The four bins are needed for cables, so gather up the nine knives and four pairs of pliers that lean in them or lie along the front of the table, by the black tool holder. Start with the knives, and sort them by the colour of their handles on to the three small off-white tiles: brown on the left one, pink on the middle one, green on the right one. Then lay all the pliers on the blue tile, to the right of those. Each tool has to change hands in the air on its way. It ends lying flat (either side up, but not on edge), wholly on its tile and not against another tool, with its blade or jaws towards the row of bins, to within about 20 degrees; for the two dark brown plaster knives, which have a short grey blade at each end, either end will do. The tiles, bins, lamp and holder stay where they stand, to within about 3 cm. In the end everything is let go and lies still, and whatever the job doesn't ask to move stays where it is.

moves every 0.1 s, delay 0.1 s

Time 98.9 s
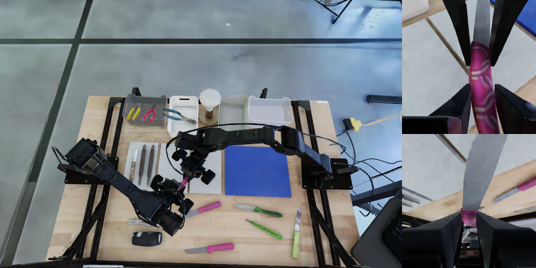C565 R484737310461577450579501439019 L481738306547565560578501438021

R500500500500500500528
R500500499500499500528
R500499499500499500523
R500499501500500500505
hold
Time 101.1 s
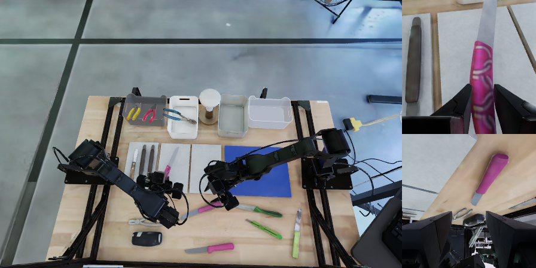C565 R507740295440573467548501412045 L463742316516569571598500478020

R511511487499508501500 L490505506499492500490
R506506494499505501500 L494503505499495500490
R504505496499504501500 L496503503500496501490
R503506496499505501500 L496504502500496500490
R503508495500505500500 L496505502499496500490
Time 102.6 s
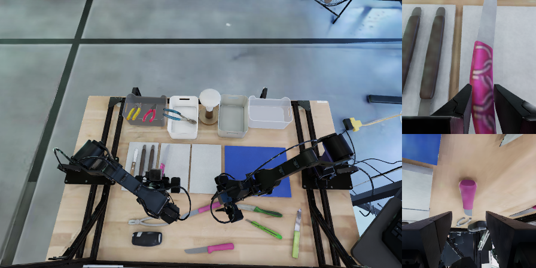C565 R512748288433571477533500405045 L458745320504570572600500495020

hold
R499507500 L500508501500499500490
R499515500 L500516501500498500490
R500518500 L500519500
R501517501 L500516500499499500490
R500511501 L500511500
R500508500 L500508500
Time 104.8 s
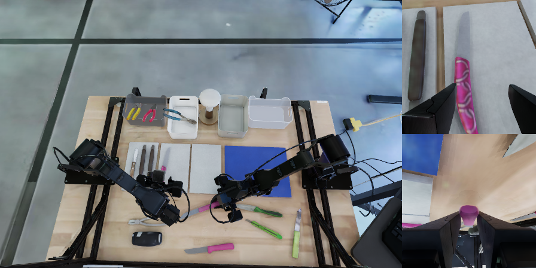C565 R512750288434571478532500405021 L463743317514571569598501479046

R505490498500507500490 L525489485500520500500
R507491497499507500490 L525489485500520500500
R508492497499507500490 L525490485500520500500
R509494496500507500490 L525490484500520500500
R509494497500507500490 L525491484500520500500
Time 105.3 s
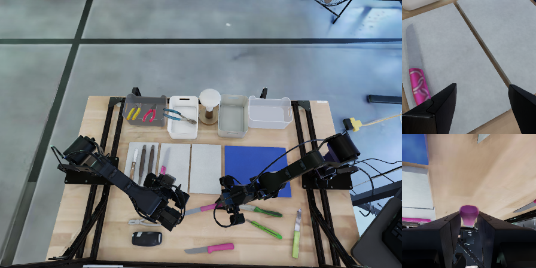C565 R515745287431571485521500402021 L475738309536572559585501447046

R509494496500507500490 L525491484500520500500
R509495496500507500490 L524492485500520501500
R510496496500507499490 L524493485501520501500
R510496496500507499490 L525492484500521500500
R510495495500507500490 L525492483500521500500
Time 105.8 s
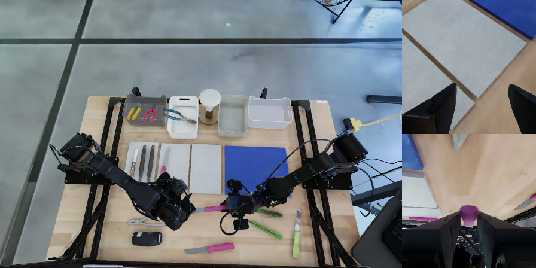C565 R520743284431572494509500400021 L487735301554573543561502421046

R509495495499507500490 L524493484500520501500
R509496495499507500490 L524493484500520501500
R510496495500507500490 L525493483500521500500
R510496496500508500490 L525493484500521500500
R510496495500507500490 L525494484500520500500
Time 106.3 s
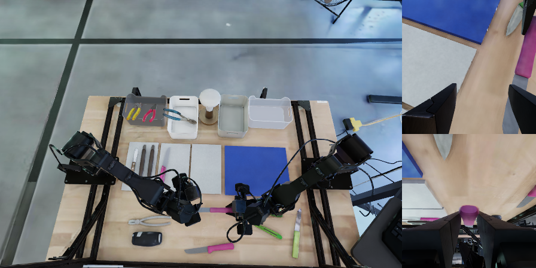C565 R525741282431572502497500400021 L500732293564574520529501404046

R509496495500507500490 L524495484501520500500
R505497497499504500490 L514498490501512500500
R505498498499504500490 L513497491500511500500
R506498498500504500490 L514497491500512501500
R506498497500504500490 L516497491500513500500
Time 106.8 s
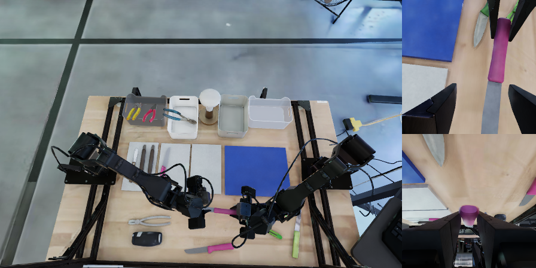C565 R528740280431572508488500401021 L509730287566575502503500400046

R503498498 L509499494500507500500
R503498498500502500490 L507500495500505500500
R503499498500503500490 L507500495500506500500
R503499499 L508501496500507500500
R502499499 L506501497500506500500
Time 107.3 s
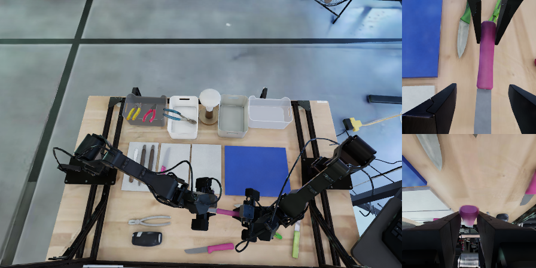C565 R530739279432572512483500401021 L514730284566575493489500401046

R502499500500502500490 L505500497500504500500
R502499500 L504501497501504500500
R502499499 L505500496500504500500
R502499499500501500490 L504501497500504501500
L504500498
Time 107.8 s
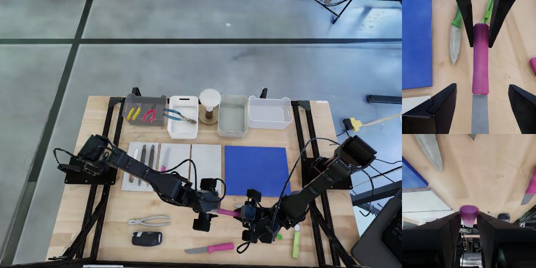C565 R531739278432572514481500402021 L516731282565575488482500402046

L502500498
hold
hold
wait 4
L507509499500501499500
L514517498500501498500
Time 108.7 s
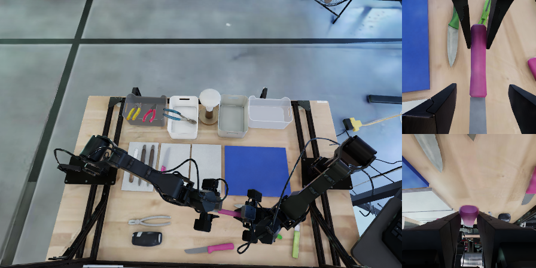C565 R532739278432572514480501402021 L518731282564575486480499402046

L516519498
L515515499500500498500
L510509498
L506506498
L503502499
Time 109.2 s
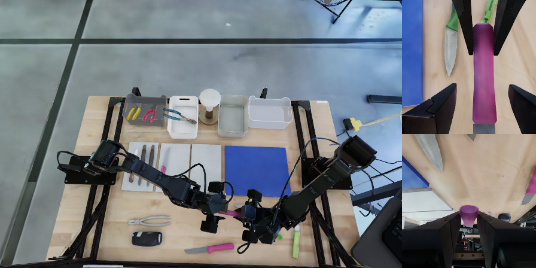C565 R532739278432572514480501402021 L524739281566574486479500402046

L502500500
L501500500500500500460
L500499500500500500460
L500499500500500500466
L500500501500500500480
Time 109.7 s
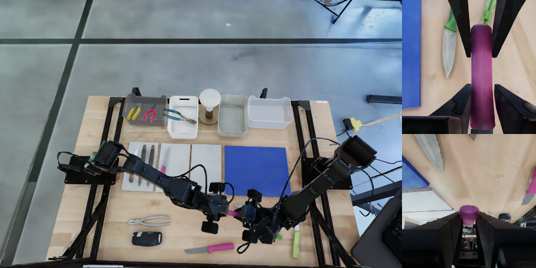C565 R531739278432572514480501402021 L524739281566574486479500402021

L500500501500500500480
L500499501500500500480
R500500500500500500526
R501501500500500500526
R500500500500500500522
R501501500500500500505
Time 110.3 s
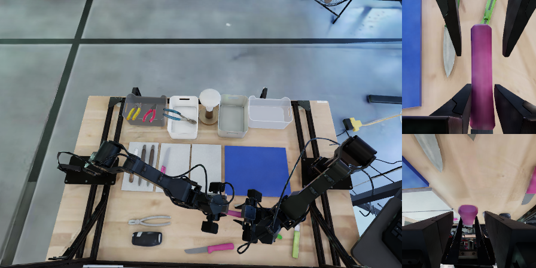C565 R532738278432572514480501402043 L524739281566574486479500402021

hold
hold
hold
R506494499
R511488498
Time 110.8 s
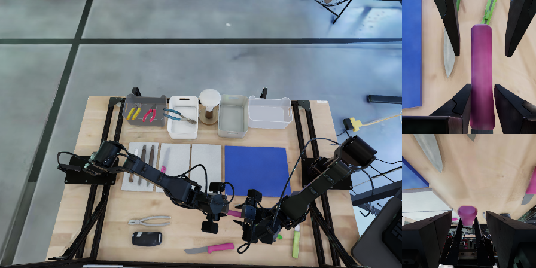C565 R532738278432572514480500402046 L524739281566574486479500402021

R514485497 L488501507500508500490
R514485497 L477503516501516500490
R510489493500499500500 L472504520502521501490
R506492490500498500500 L472503520502521501490
R499498485500496500500 L472502520501520500490
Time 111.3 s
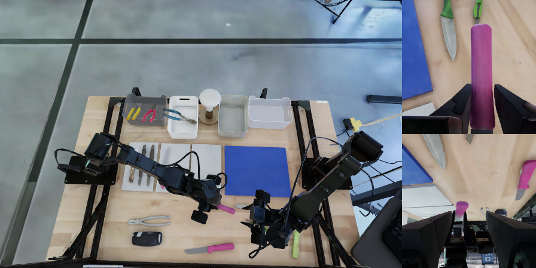C565 R538732276432572513481500402046 L516740287561574473459500409021

R494503483500495500500 L472503521501520500490
R491507482500495500500 L472503522502520500490
R490507482500495500500 L472503522502521500490
R490508483500495500500 L472503522502521500490
R490508483500494500500 L471503522501520501490
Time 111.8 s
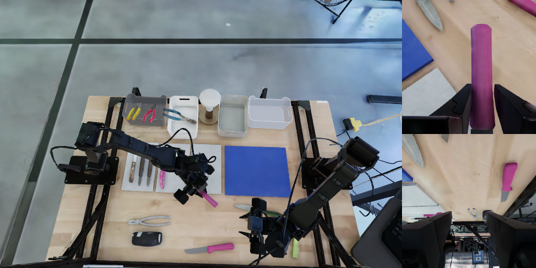C565 R534734267431572508489500401046 L502740298548575454430500428021

R490509483500494500500 L471504522501520501490
R490509483500495501500 L472504522501520501490
R490510484501495501500 L472504521502520500490
R490510484501495500500 L472504522502520500490
R490510484500494500500 L472504522501520501490
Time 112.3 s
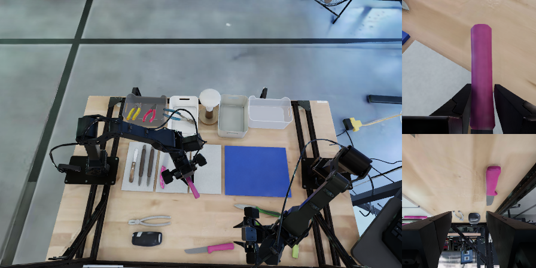C565 R529739259430571502498500400046 L488741309529576441410500457021

R490510485500494500500 L472504522501520501490
R494506491500497500500 L483503513501512501490
R495506492500497500500 L486503511500510501490
R495507491500497500500 L485503512500511501490
R495509491500497500500 L482504514501512500490
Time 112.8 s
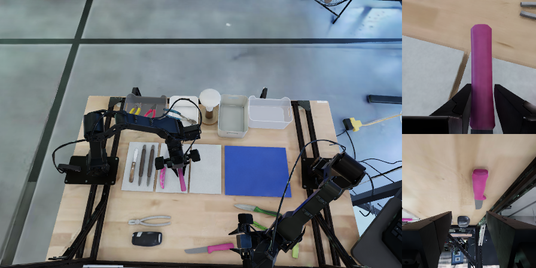C565 R526743254430571496505500400046 L478742318512576436402499481021

R496504495 L489502508501507500490
R497505497500498500500 L492503507500506501490
R498506497 L493504506500507501490
R498507497501498500500 L491505506500506501490
R499506497 L493504505501505500490
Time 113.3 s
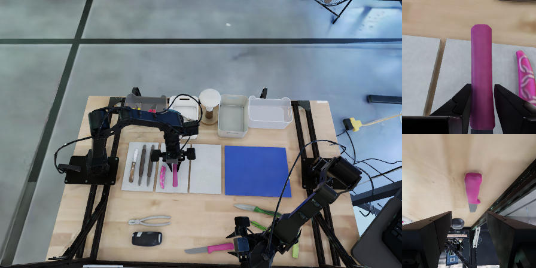C565 R524745251430571494508500400046 L472744322502576435400499496021

R499504498 L495503505501504500490
R499502498499499500500 L496502504500504500490
R499503498 L497502503
R499503498 L496502503500503500490
R499503499501499500500 L496503503
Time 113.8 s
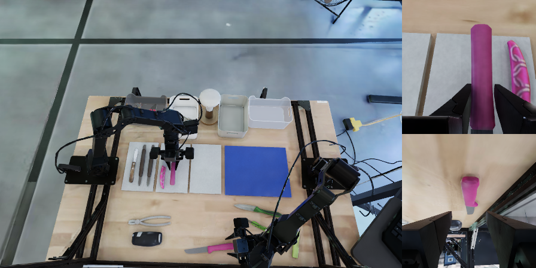C565 R524747250430571493510500400046 L470745324499576435400500502021

R499503499 L497502502500502501490
R500503500
hold
hold
hold
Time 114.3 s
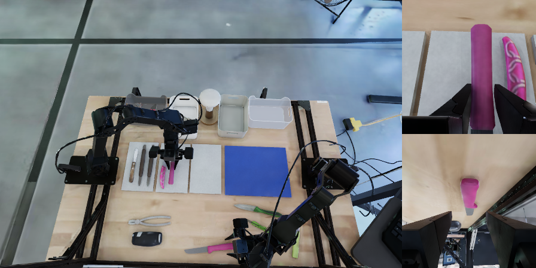C565 R523748250430571493511500401046 L469745325497576435400499504021

hold
R500508500 L500508500
R500516500 L500516500
R500518500 L499519500
R500516500 L499516501
R500512500 L500511500
R500508500 L500508500
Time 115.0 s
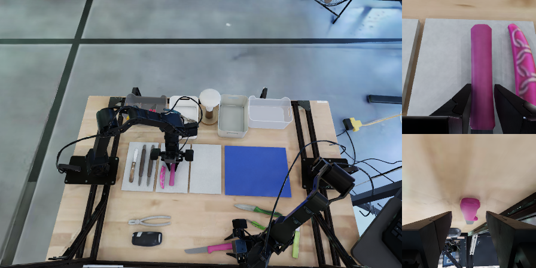C565 R524755250430571493511500401046 L469752325497576435400499504021

R500504500 L500505500
R500503500 L499503500
R500501500500499500460 L500501500500501500514
R500501500500500500460 L499500500500501500509
R501502500500500500467 L500500501500500500507
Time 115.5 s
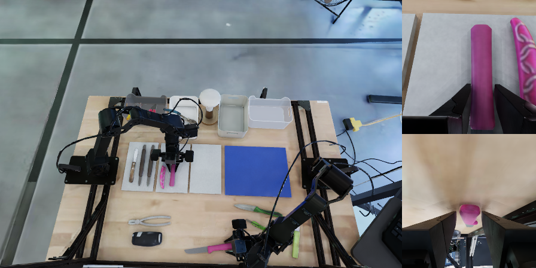C565 R523756250430571492511500401029 L469754325496576435400499505025

R500500500500500500477
R501501500500500499477
R501501500500500500477
R501485501500501500490 L500484500500499500519
R501469503500502499490 L501467499500498500519
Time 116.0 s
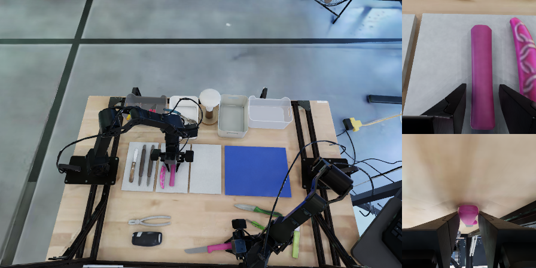C565 R523755250430571492511500401024 L469753325496576435400499505033

R500469510499509499490 L511466495499493499512
R499479519499515499490 L520474492498489499500
R500487526499518499490 L527481491498487499500
R500488527499517499490 L529482491499487498500
R500489527499517499490 L529484489498487499500
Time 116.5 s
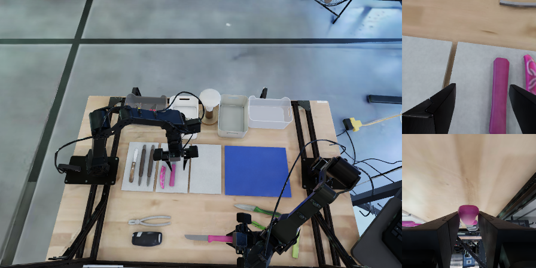C565 R524745258431572506491500400024 L477740322506575434401500490048

R500491527500517499490 L529485489498487499500
R500491527499517499490 L529485489498487499500
R500492528499517499490 L529486489498487499500
R499492528499518499490 L530487489498487499500
R500493528500518499490 L529487488498488499500
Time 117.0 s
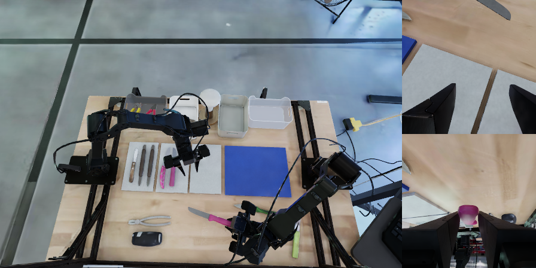C565 R524740272437574525462499407024 L492734316522574436405500467048

R500492528499517499490 L529488488498487499500
R501494528499517499490 L530488488498487499500
R500496517499510499490 L518493493499492500500
R500496515500509499490 L516495494499494499500
R500495515500509499490 L517496493499493499500
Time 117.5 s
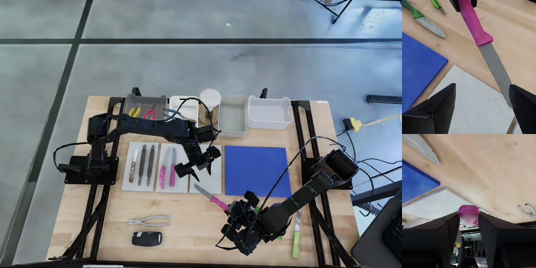C565 R524738283447575539440499420024 L504729311534572440413500450048

R500495517500511500490 L519494493499492499500
R500498510500506500490 L511496495499495500500
R499498508500505500490 L508499496499497500500
R500498509500505500490 L508500496499496500500
R500498509500506500490 L509500495500496500500
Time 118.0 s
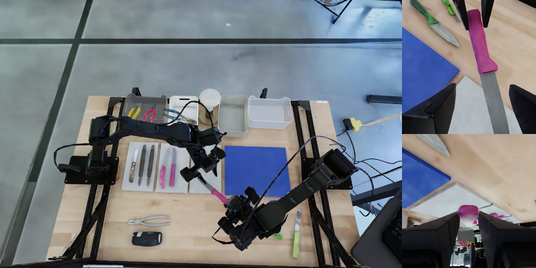C565 R524736289453576546431500428024 L510728309540571443418500442048

R500498506499505500490 L508499496500497500500
R500497505500503500490 L506500497500497500500
R500499505500503500490 L505500498
R500499505 L504500498499498500500
R499498504500503500490 L504500497
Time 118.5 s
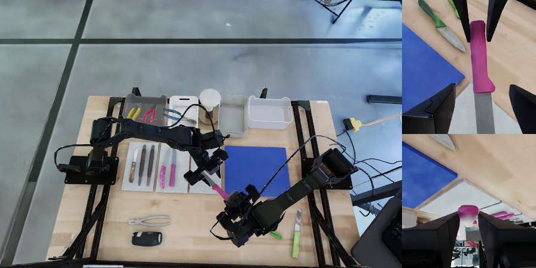C565 R524736293457576548426500433024 L514728307543571445422500438048

R500499505 L504500497500498500500
R500499503500502500490 L503500498
hold
hold
hold
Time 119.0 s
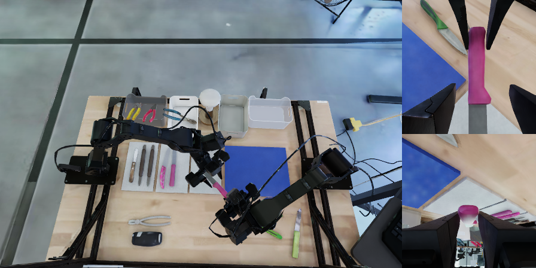C565 R524735294459576550423501436024 L515728306544571446423499436048

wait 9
L506508495499499499500
L511516488498498498500
L512519487498498499500
L510517489498499499500
L508510494
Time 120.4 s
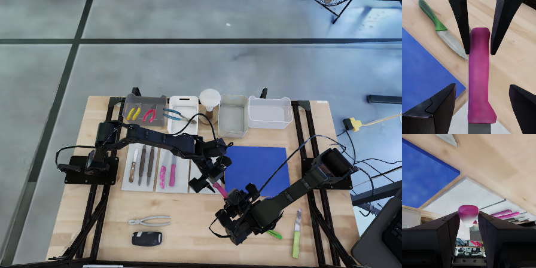C565 R524735294459576550423500436024 L519734302547569445424500435048

L505507495
L502503498
hold
L500500500500500500460
L500500500500500500460
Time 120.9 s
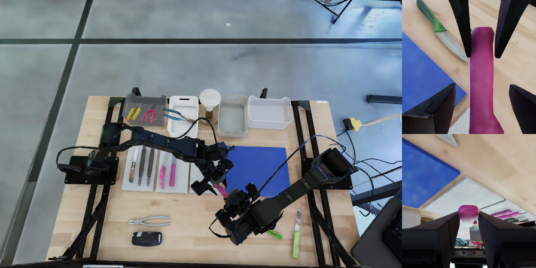C565 R524735294459576550423500436024 L520736300547568445424500435042

L500501500500500500465
L501499501500500500476
L501499501500499500476
L501499501500499500476
R499500500500500500525
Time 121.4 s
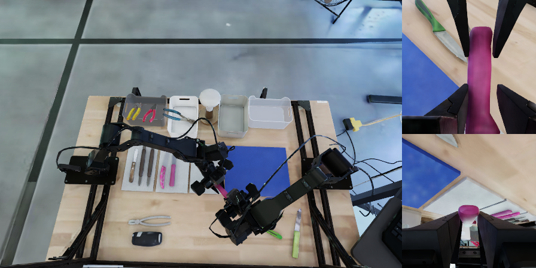C565 R525735294459576550423501436024 L520737300547569444424499435026

R500500500500500500525
R500500500500500500521
hold
hold
hold
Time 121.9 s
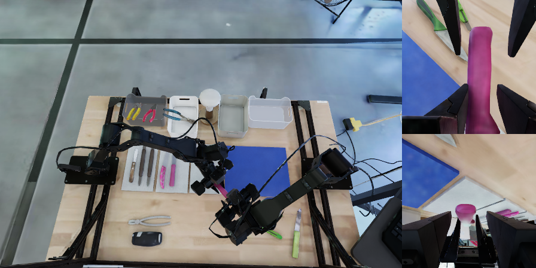C565 R524735294458576550423500436047 L520737301547569445424499435026

hold
R506490493
R513479487
R520480484500496500500 L490502506502506500490
R524486487500493500500 L480504511502511501490
R528499489500489500500 L473505513503514501490
R531507492500486500500 L473505513502514501490
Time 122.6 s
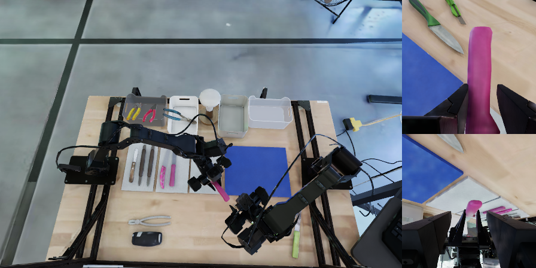C565 R533728288455576547428500431047 L516737304542570442419500442026

R533512494500485499500 L474505513502514501490
R532512494500485499500 L474505513502514501490
R532513494500485499500 L473506513503513501490
R532514494500484500500 L474505512503513501490
R532515494500484500500 L474505512502514501490
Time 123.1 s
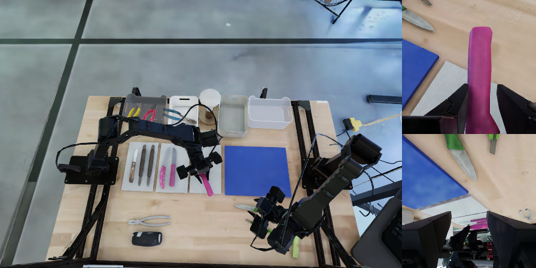C565 R549733285445576534448500415047 L503739310526572436407501463026

R532515495500485500500 L474505513502514501490
R532515495501485499500 L474506513502513501490
R532516495500485499500 L474507512502513501490
R519510498500491500500 L484505507502508501490
R516509498500492500500 L486505506502507501490
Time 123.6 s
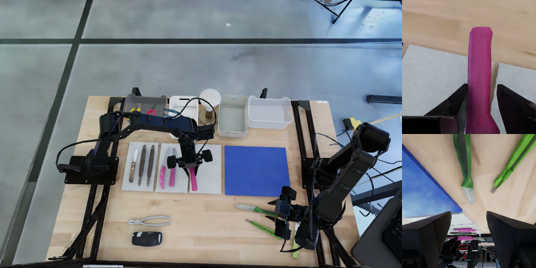C565 R564740282439577519471501404047 L490741317511574434401500484026

R517510497500491500500 L484506507501508501490
R519512497500490500500 L484505508501508501490
R511506498500495500500 L490503505501505501490
R508506499500496499500 L493503502501504501490
R507507499500496500500 L493505503500504500490
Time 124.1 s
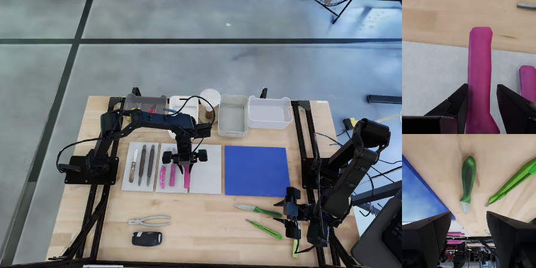C565 R571743281437576511484501401047 L485742319503575434400500495026

R508508499500495500500 L493506503500504500490
R506507499500496500500 L493504503501504501490
R505505499500497500500 L495503502501503501490
R505504499500497500500 L496503501500502500490
R504504499 L497503501500502500490
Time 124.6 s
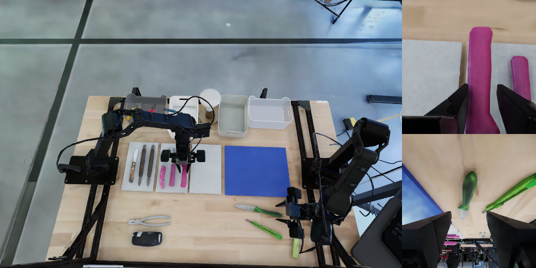C565 R574746280436576507490500401047 L482744321499576435400500501026

R503504500500498500500 L496503501
R503504500500498499500 L496502501500502501490
R503504500 L497502501
R502502500 L498502500
hold
